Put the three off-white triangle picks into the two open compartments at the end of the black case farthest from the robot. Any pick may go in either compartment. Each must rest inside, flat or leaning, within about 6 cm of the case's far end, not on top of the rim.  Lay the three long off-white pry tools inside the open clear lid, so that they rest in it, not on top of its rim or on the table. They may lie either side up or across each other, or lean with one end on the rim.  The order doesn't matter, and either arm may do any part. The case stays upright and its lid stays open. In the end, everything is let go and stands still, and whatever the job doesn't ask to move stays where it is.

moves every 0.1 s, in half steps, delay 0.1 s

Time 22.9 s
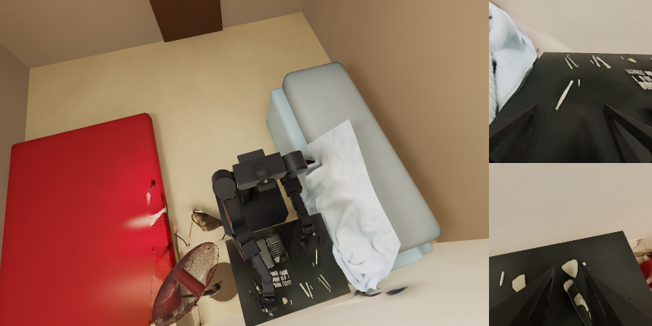C567 R537888184507577437400503493046e490853278 L608885267527537411404501471098e583880386

R494528500
R492536506505502503500e494494492
R495536507e494494492
R488530502501500507500
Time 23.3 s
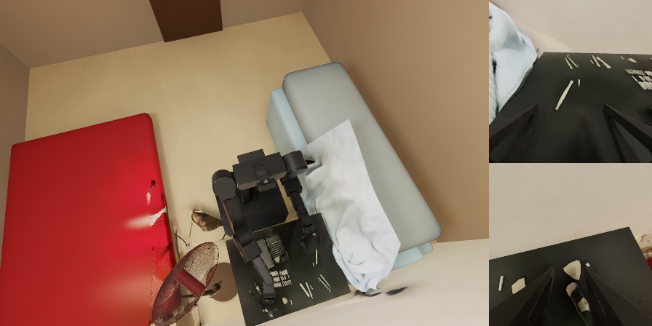C567 R538891184507578438400505495046e491851277 L608885267527537411404501471098e583880386

R489524499
R489520499
R487516500
R489510499
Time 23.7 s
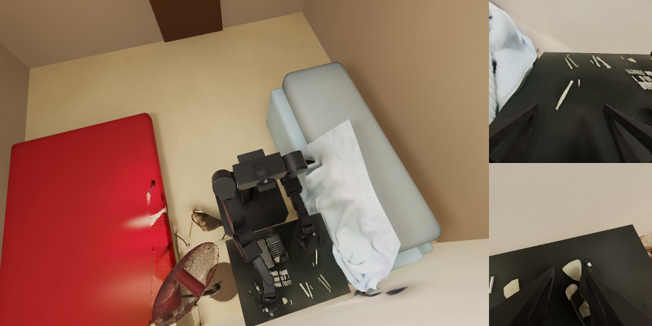C567 R538893184506578438400504495046e492850276 L608885267527537411404501471098e583880386

R490508498
R490508498
R489508499
R493506501
R496506501
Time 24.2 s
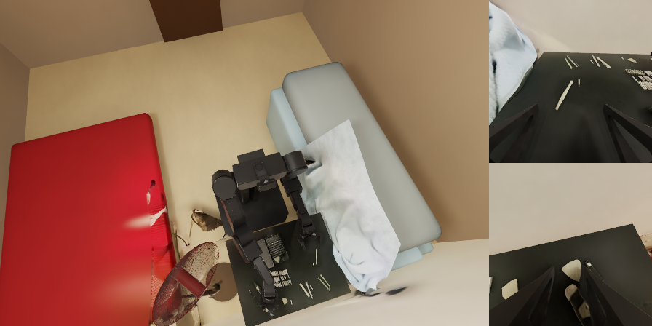C567 R538894184506578438400503495046e492850276 L608885267527537411404501471098e583880386

R498506501
R498504501
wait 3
R499508498
R496514498
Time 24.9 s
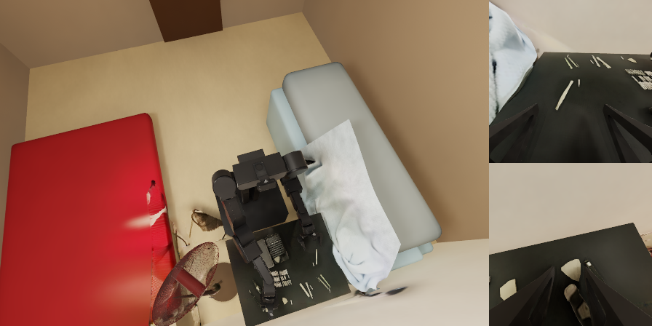C567 R538895184505578438400503495046e492850276 L608885267527537411404501471098e583880386

R496518501
R497516500
R499514498
R497512500
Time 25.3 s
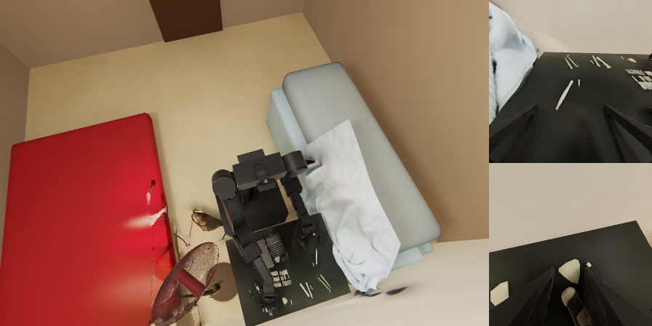C567 R537898184505578438400503495046e492850276 L608885267527537411404501471098e583880386

R499508498
R498512501
R498512501503500500495e498492491
R497512503504500502495e496492493
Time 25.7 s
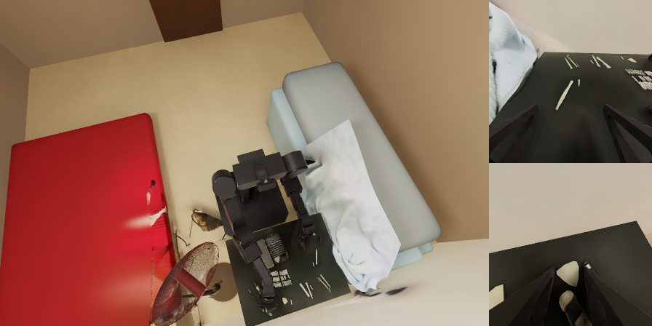C567 R537898183505578437400504496045e492849276 L608885267527537411404501471098e583880386

R495512504501498504495
R497510505501500502495
R497508505501500502495
R498508504501500502495
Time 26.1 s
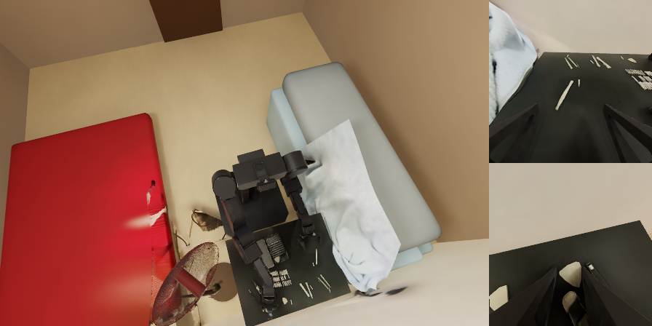C567 R538898183506578438400504496038e492848275 L608885267527537411404501471098e583880386

R498508504501500502495
R498508504501500502495
R498508504501500502495
R498508504501500502495
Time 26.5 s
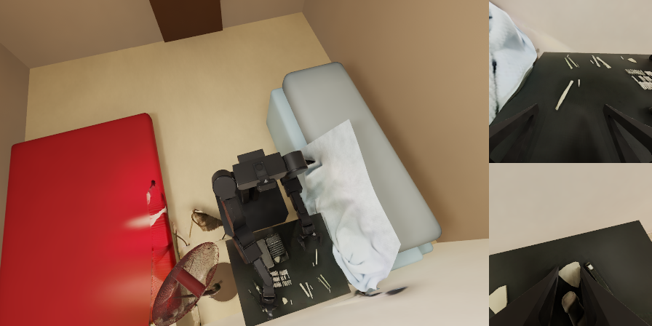C567 R537898183506578438400504496033e492848275 L608885267527537411404501471098e583880386

R498508504501500502495
R498508504501500502508
R498508504
R497498503
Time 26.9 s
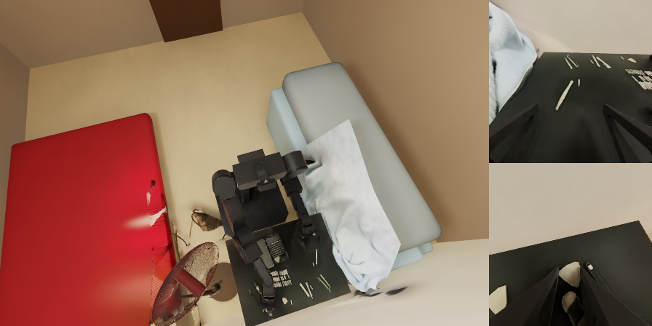C567 R537898183505578437400504496033e492848275 L608885267527537411404501471098e583880386

R497488503
R500468503
R503448500
R502428493495500497500
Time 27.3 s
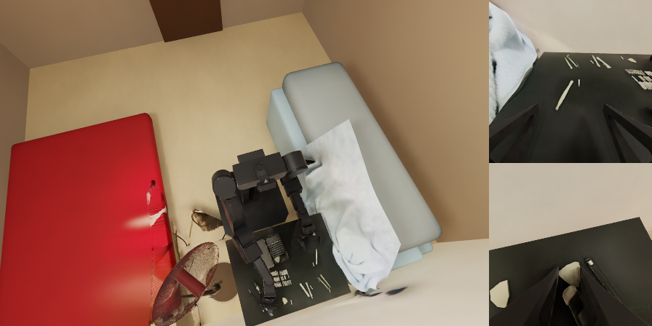C567 R537898186504581441400502496033e492849275 L608885267527537411404501471098e583880386

R503406482490500495500
R505416475488500495500
R506442479488498495500
R503460485490500498500
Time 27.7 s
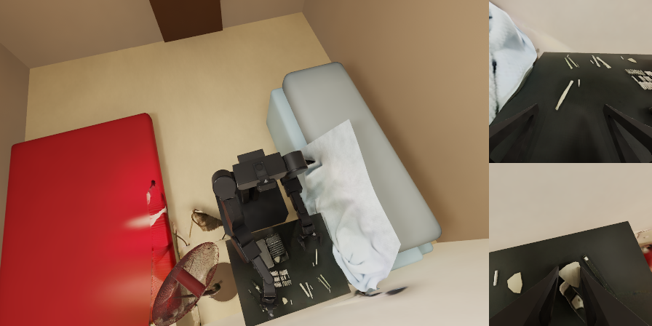C567 R537891186505581442400503496033e490850275 L608885267527537411404501471098e583880386

R501462483492500496500
R503464485492500496500e493488488
R501464483493500498500
R500470484493498501500
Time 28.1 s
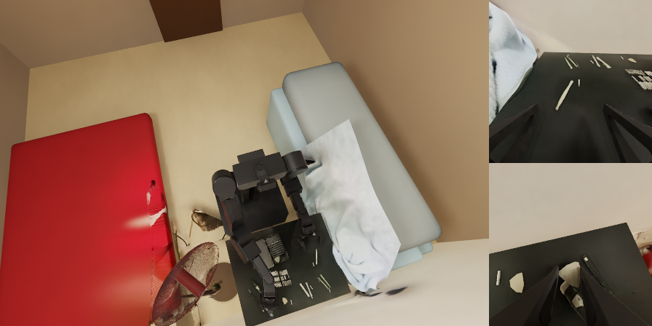C567 R537890186505581441400503496033e489849275 L608885267527537411404501471098e583880386

R505474488
R505486496
hold
hold
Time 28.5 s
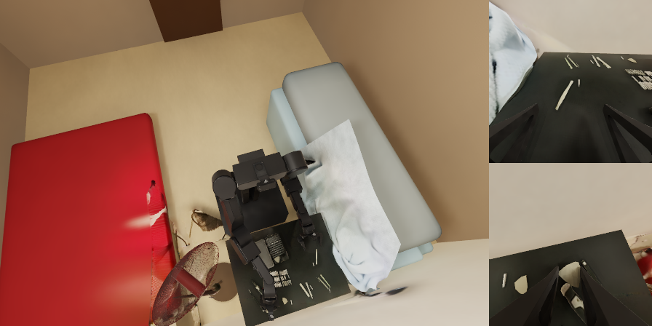C567 R537886184505579439400503495033e488848274 L608885267527537411404501471098e583880386

hold
hold
hold
hold
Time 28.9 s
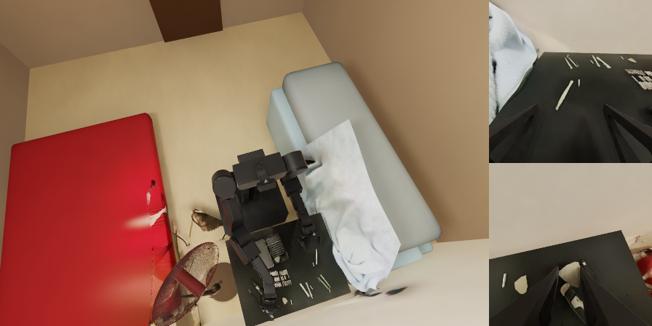C567 R537886184505579438400502495033e488849274 L608885267527537411404501471098e583880386

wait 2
R507496523497494497500
R513492549495488497500
R517496572490484495500
R518506584492482496500
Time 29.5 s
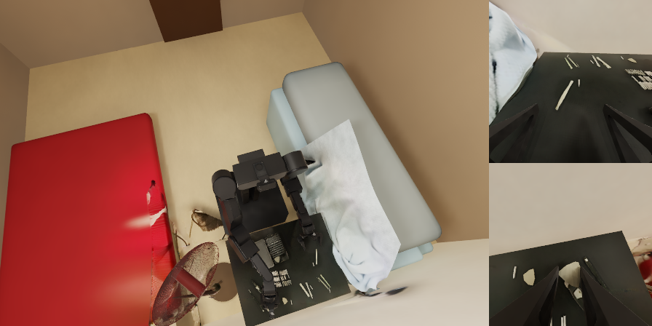C567 R539883189510577437401505490033e485852277 L608885267527537411404501471098e583880386

R519496578489482496500
R519482573488482495500
R521482574488480495500
R518490577489482496500
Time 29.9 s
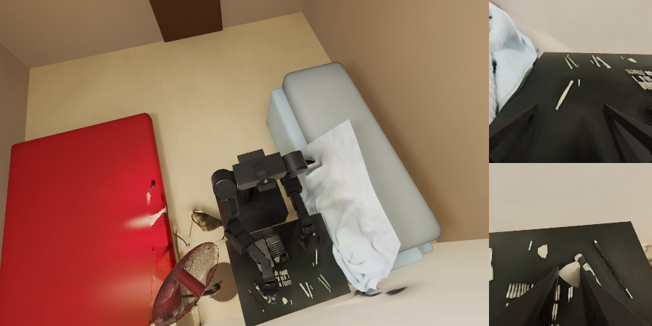C567 R542882203520572434403506478033e478862286 L608885267527537411404501471098e583880386

R516494578492482496500
R517492580492482496500
R518490577489482496500
R517492580490482495500
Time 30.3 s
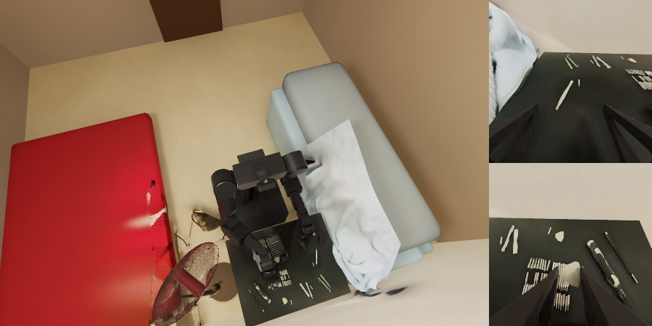C567 R546880217530567432406507466033e473868294 L608885267527537411404501471098e583880386

R516494581492482496500
R515490576490482498500
R516490578490482495500
R516490578490484495500
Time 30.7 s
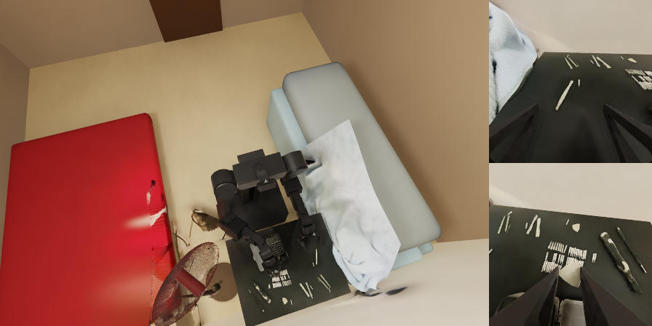C567 R549878231540562432411506454033e468872302 L608885267527537411404501471098e583880386

R515496576493486498500
R511498551496490498500
R507504539495488497500
R504510536493488498500
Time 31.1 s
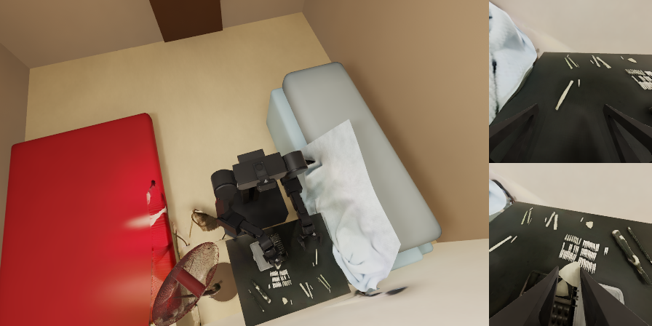C567 R552876243547557433416506446033e465875307 L608885267527537411404501471098e583880386

R501522541497488500500e479512534
R504520539497488500500
R501512523
R496514508
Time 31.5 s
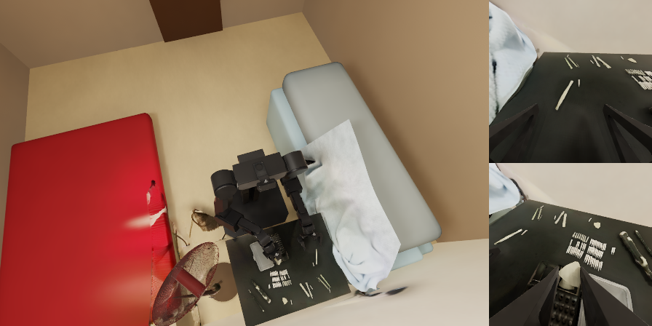C567 R553878249553554434421504439033e462876311 L608885267527537411404501471098e583880386

R498518504500498500500
R497528505
R495534507501498502500
R497536505
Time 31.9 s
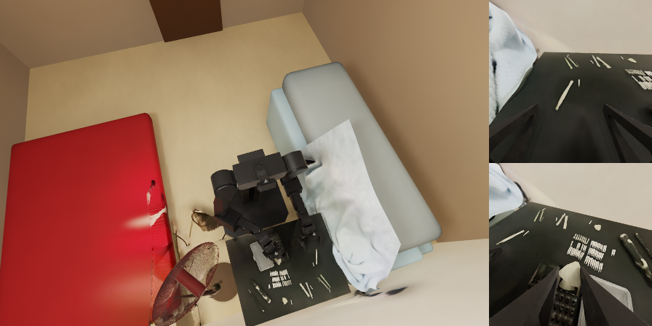C567 R554877249555551434422503437033e461876312 L608885267527537411404501471098e583880386

R494540505
R495534504505500503500
R497526505
R494522502
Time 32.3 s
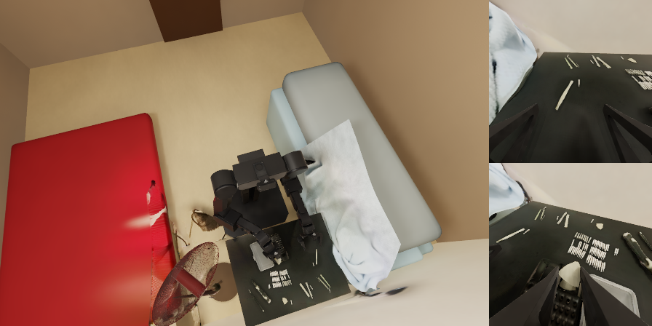C567 R554879249556550434423504437033e460876312 L608885267527537411404501471098e583880386

R494522502
R494520502
R494520502
R494516502
R496510501
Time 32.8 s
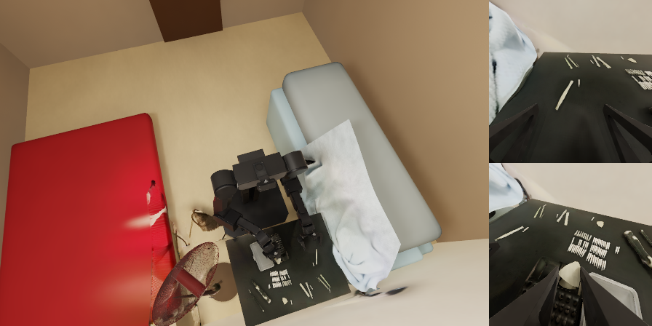C567 R553881249556552435423504437033e460876313 L608885267527537411404501471098e583880386

R500504500
R500502500
hold
hold
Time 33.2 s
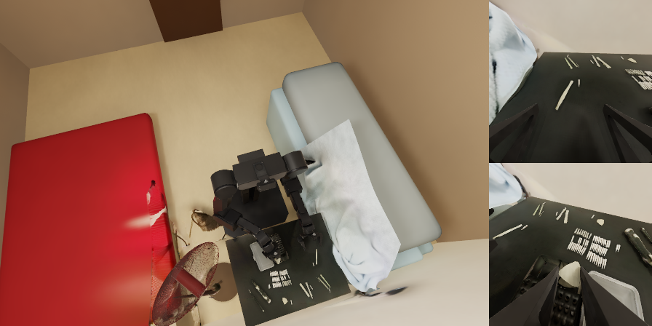C567 R553882250555552435423504437033e459876313 L608885267527537411404501471098e583880386

hold
R501500504
R501502507
R501506507
R503506503
R501506502
R501508502
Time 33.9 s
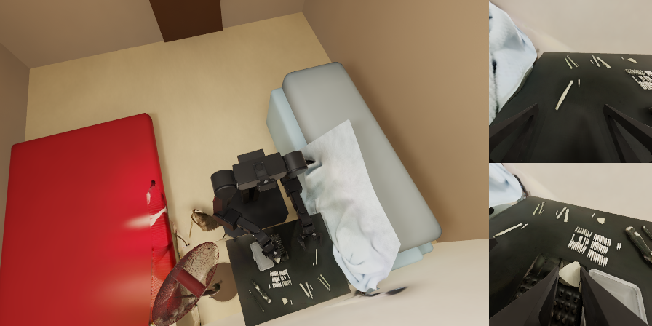C567 R553883250555552435423504437033e459877314 L608885267527537411404501471098e583880386

R501506502500500500514
R501504502500500500509
R501500502500500500505
hold
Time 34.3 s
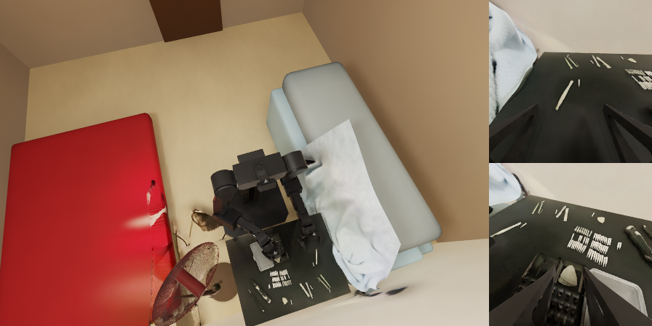C567 R553884250555552435422504437042e459877314 L608885267527537411404501471098e583880386

hold
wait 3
R504494502
R504488502
R503466500
